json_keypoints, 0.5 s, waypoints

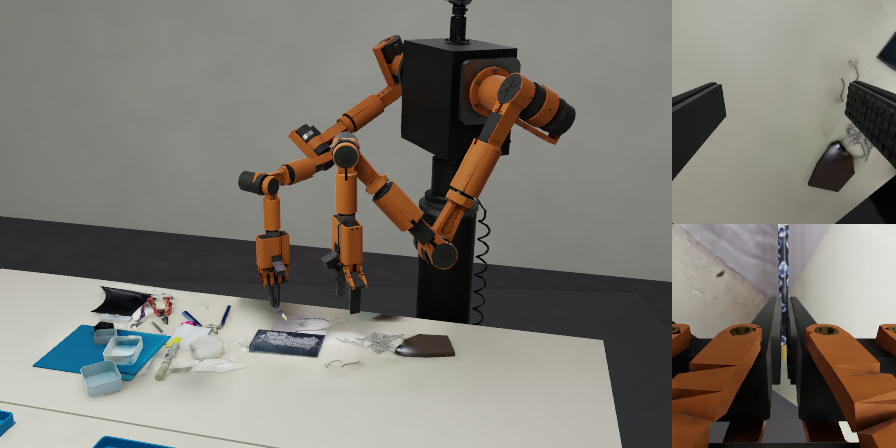R 496 -36 46, 0 -1 -100, 99 15 0, 3. L 448 396 229, -2 -2 -100, 3 -100 2, 72. Camera 933 1682 910, -32 -88 -34, -94 34 0
{"right": {"points": [496.3, -35.5, 165.9, 484.7, -37.9, 45.9, 507.2, -34.5, 45.8]}, "left": {"points": [450.6, 397.5, 348.7, 449.2, 349.5, 229.5, 446.7, 441.8, 228.1]}}

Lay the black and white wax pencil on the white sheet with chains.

{"right": {"points": [486.1, -16.2, 166.9, 476.7, -21.6, 46.8, 497.3, -10.2, 47.0]}, "left": {"points": [448.5, 397.5, 347.5, 447.0, 349.5, 228.3, 444.5, 441.8, 226.9]}}
